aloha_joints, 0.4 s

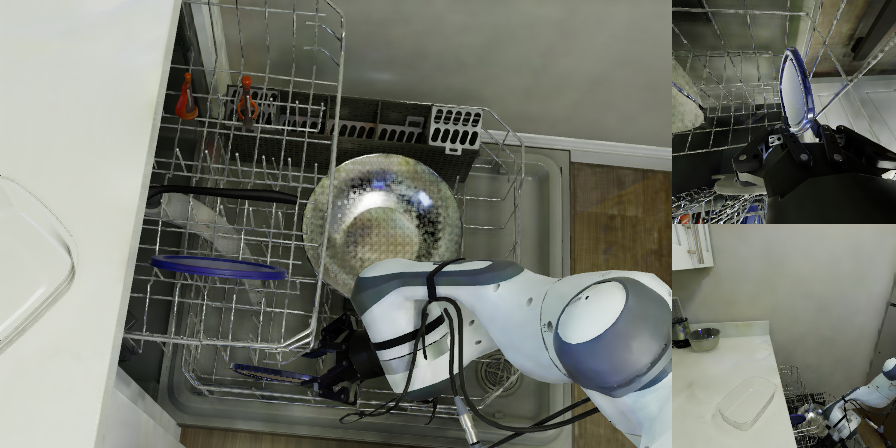R joints -30 99 31 -94 28 167 -142, 400 191 -515, -6 70 -71, -99 3 11, 44. Camera 146 202 852, 34 -4 -94, -1 -100 4
[-0.526, 1.735, 0.540, -1.649, 0.497, 2.906, -2.485, 0.50]

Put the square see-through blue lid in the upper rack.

[-0.473, 1.741, 0.522, -1.574, 0.532, 2.861, -2.492, 0.31]
